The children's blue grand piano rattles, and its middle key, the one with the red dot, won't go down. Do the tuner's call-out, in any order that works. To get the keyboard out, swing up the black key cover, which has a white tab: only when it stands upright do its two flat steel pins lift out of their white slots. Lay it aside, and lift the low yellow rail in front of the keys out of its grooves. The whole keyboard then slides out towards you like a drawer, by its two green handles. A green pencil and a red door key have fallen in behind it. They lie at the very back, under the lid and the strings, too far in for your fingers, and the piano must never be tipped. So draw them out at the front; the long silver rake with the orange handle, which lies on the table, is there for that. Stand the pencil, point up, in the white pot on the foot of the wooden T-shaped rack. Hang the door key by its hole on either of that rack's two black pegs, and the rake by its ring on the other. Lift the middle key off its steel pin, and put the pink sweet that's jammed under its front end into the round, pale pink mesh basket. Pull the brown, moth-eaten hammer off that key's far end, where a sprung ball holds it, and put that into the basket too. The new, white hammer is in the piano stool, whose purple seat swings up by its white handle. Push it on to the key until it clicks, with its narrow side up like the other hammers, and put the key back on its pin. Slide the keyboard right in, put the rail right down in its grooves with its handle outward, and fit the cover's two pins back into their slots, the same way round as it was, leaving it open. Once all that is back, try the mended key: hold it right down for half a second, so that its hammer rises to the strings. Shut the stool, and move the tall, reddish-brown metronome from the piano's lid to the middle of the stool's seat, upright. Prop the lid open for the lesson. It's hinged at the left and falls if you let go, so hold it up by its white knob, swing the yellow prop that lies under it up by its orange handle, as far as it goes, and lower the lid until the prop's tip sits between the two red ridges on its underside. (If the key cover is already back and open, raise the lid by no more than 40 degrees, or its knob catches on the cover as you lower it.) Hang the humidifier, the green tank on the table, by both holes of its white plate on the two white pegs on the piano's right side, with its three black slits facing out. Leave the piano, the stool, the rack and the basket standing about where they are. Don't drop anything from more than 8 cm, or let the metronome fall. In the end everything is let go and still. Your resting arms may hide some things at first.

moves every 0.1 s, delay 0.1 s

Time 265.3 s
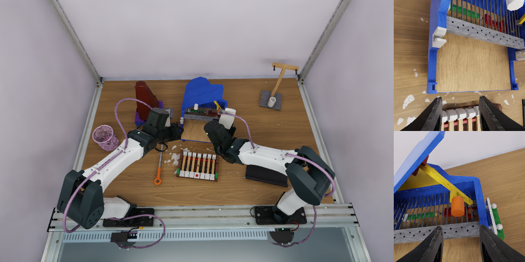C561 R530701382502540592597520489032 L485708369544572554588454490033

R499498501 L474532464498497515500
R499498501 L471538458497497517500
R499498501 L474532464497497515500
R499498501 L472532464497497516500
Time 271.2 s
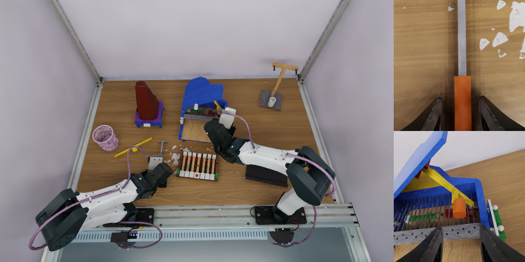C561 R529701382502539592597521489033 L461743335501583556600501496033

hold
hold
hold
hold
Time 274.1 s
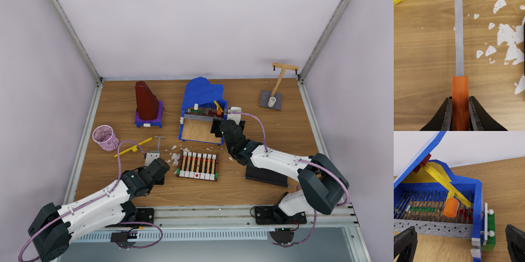C561 R533701382485540591598517508080 L460731335502582557600501496014

R498511493499478495500 L506447498498504499490
R500509493499479495500 L522451499499504497490
R498509492500478496500 L534461498499505497490
R497510491499477496500 L544470496499505497490
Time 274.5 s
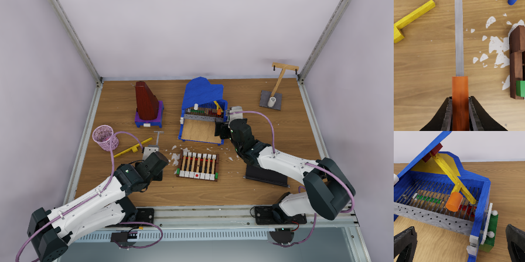C561 R534702381471541586596513525080 L461718335502583556600502493013

R497511490499477496500 L548480499500502497490
R497510490499477496500 L549484503502498495490
R497511488499477495500 L550486505504497493490
R495511489499482496500 L539484507505496492490
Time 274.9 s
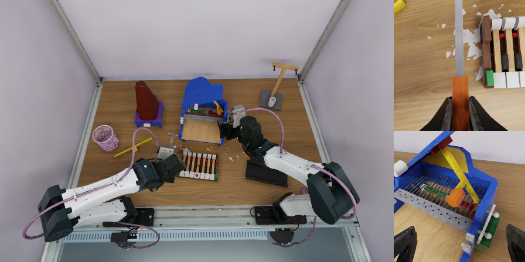C561 R536702381460542581591511540080 L473718333502586551599507485013

R496514488498482496500 L543486509506496490490
R497516487497481496500 L547487510506496489490
R499518486497479495500 L557491510506497489490
R500517487497484496500 L549489510505498489490
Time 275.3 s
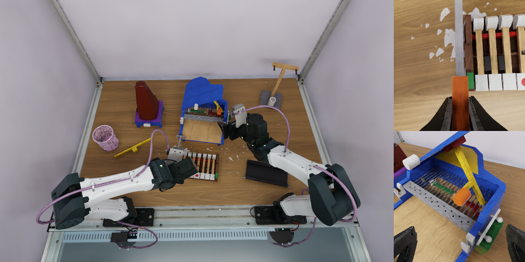C561 R536702381448543574584507554080 L482721332500586550598509485014

R498517485496480496500 L542490517505497488490
R498516485496478495500 L534490523506497488490
R499516485496479496500 L532490524505497489490
R499513488497479496500 L528491526505498490490
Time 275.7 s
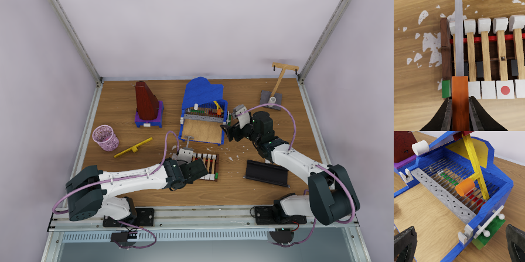C561 R538704379440546566575504566080 L490724334501586551599508485014

R495510488497479497500 L524489526505499490490
R494509490497480497500 L521490524504500491490
R495511490496482497500 L520490521503500492490
R495513490496486498500 L519489515502501492490
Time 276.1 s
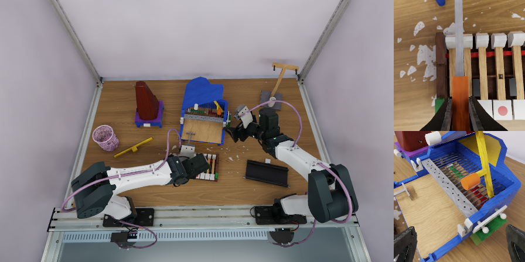C561 R539704378432547556565501576080 L492726339501585553599507487014

R496514490495486498500 L519489513502501492490
R497513490495486498500 L518490513501501492490
R498512491495485498500 L518490515501500492490
R499512491496484498500 L518491516501500493490
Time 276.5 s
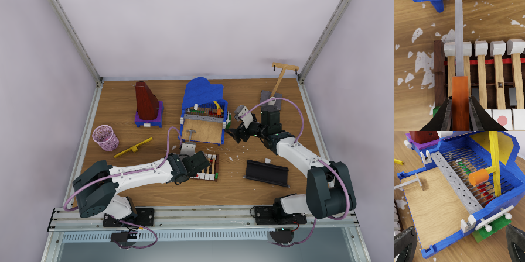C561 R540705377429550549556499583080 L493727342502584554599506487014

R498513490495486499500 L517491513501501493490
R496513490495489500500 L517490510500501493490
R495512490495492501500 L516490507500501494490
R495510491495494501500 L516489506500501494490
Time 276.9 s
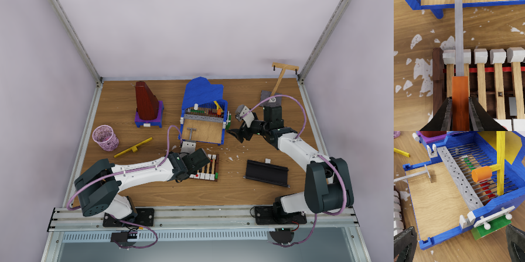C561 R541705377426552543549498587080 L493727344502584555599506487014

R496509493495495502500 L515489505500501494490
R496508494495496502500 L515489505500501494490
R496507495495497502500 L514490505500501494490
R497504497497498501500 L511491504500500495490
